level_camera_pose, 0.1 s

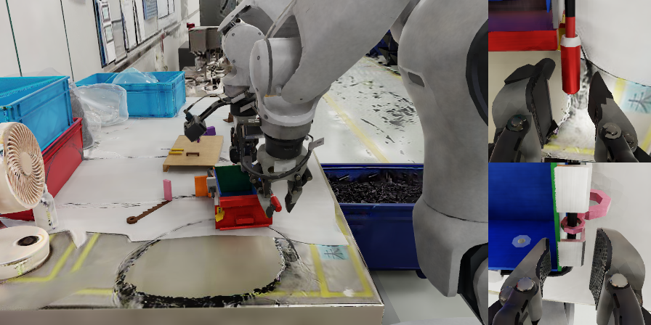R 1 339 819, 1 100 0, -16 0 99, 31. L 58 336 634, -3 98 22, 99 0 15, 23. Camera 400, 0 38 93, 100 0 0
R500585455501600500484500599031 L514584408497598522599500515023

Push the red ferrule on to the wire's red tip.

R500585455501600500484501599031 L514584409497597522599500515024
